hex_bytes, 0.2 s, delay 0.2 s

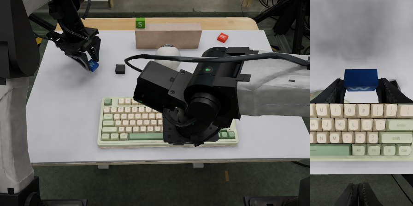R 71 451 205, 0 98 20, 100 0 2, 0. L -190 501 468, 21 96 -16, 49 4 87, 29. Camera 550, 1 84 54, 100 -1 0

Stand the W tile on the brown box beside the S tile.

800800800800800800FFF7988CB7897DA95E933C3B
